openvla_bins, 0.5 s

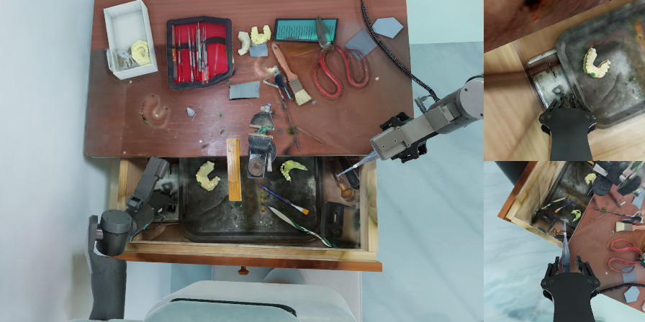R 296 -32 875, -28 27 92, -49 -86 10, 43. L -184 86 1131, 30 -23 93, 90 38 -19, 13. Camera 952, -14 -16 -98

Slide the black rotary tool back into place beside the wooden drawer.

130 128 129 128 129 129 156 128 128 128 128 128 128 45
